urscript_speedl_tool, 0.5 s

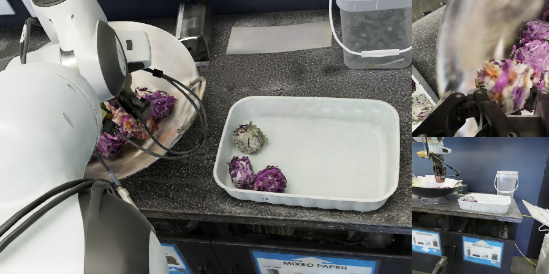R -295 684 612, -4 99 17, -79 -13 60, 46. Camera 873, -17 78 61, 98 21 0

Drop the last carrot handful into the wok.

speedl(in_tool([-0.016, 0.032, 0.090, 0.01, 0.00, 0.00]), a=5)
rq_move(218)
